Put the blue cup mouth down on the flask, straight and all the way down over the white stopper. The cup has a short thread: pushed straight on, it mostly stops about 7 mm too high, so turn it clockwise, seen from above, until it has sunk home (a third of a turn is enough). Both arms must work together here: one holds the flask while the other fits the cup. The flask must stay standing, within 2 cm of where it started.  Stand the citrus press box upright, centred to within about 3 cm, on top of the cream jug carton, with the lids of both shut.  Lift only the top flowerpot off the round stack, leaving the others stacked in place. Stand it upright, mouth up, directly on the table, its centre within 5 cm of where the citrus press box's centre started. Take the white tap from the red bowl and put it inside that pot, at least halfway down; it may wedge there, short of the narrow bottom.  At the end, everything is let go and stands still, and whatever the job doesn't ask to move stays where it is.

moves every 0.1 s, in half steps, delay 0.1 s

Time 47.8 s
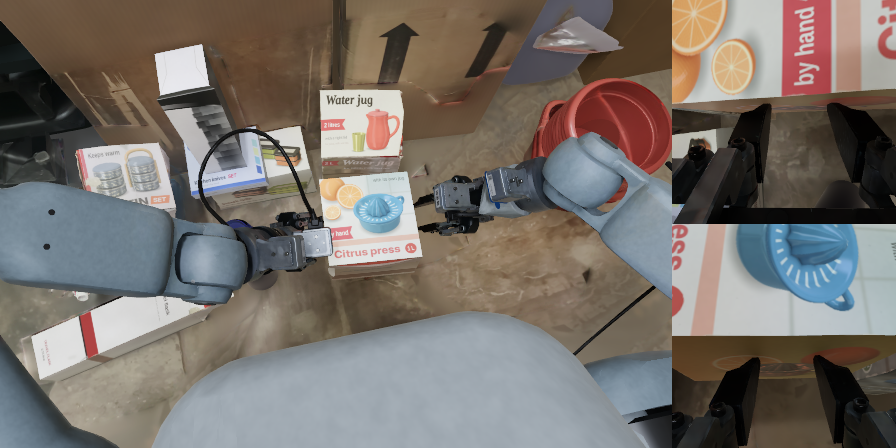C574 R532721319437578503489487599036e637648249 L495722314547581536511535407036e400593284

R476436496501496504500e502496502 L524430502501504494500
R476436496501496506500e502496502 L524430504503504492500
R474434495501498506500 L522432502503504492500e479472470
R476436496501498506500 L524432500503502494500e479474470
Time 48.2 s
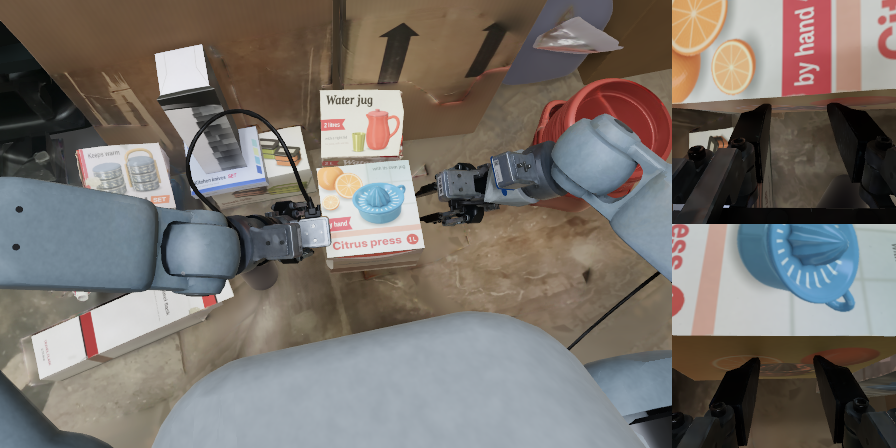C574 R531711320437578503489487599036e638645250 L495712315547581536511535407036e398586279

R476436496501496506500 L524432502501502494500
R478438498499496506500 L526432505501504492500
R477438506501496506500 L524434513503504492500
R478440510501496506500 L525436519503504492500
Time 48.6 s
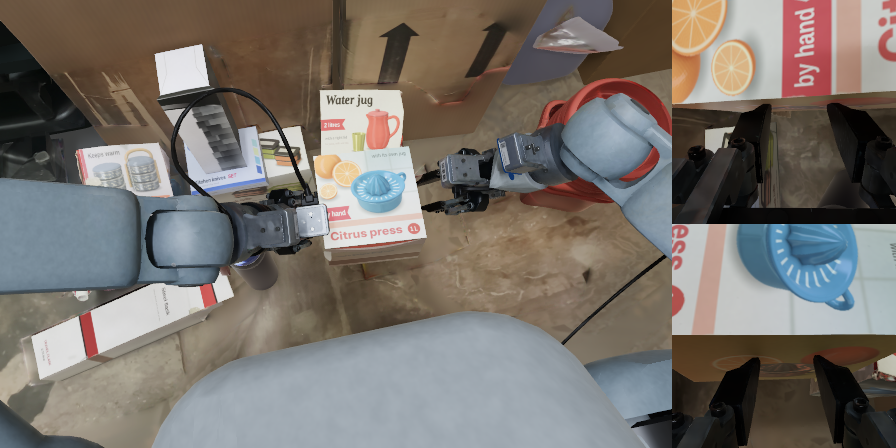C574 R531703321437578503488487598036e638643252 L494704317547581536512534407036e395581274

R479446516501496506500 L524440525503504492500
R479454525499496506500 L524444533503504492500
R478462531499496506500 L523452539503504492500
R479468537499496506500 L525456543503502492500
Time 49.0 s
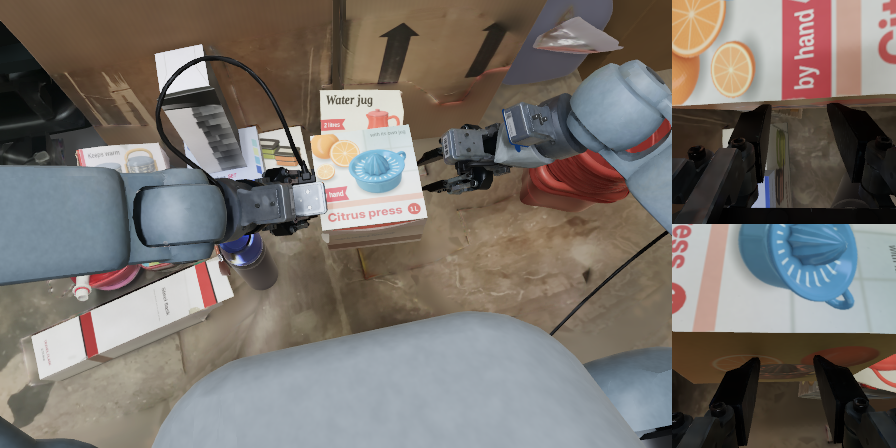C574 R530694327437578502487486598036e637645258 L493696322547581536512534407036e395576271

R481474539 L526462546503502492500
R482480541e486504542 L528464548503504494500
R483484539e486496542 L528470548503504494500
R483486539 L528472548503504492500e504510511
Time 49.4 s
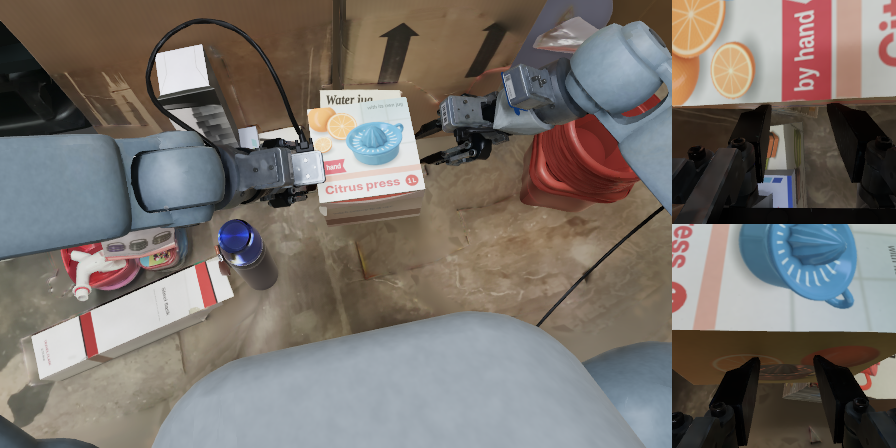C574 R530691337437577502487486598036e633648266 L493693331546581537513535407036e396575271

R481490539 L526476547503504492500e504514513
R480494541 L525480549503504492500
R482496541e482498541 L528482548501504492500
R482496541e484490542 L528484548501504494500
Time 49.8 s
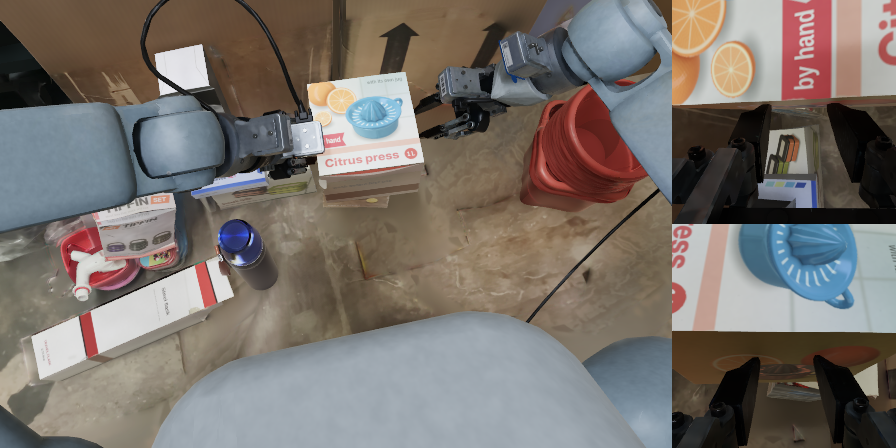C574 R529690347436577502487486598036e629650273 L492692341546581537514535407036e398577274

R483498539 L528486548503504494500
R481500539499496504500 L526488547503504492500
R479504539 L524492545501504492500
R479506539e479494539 L522494547501504494500
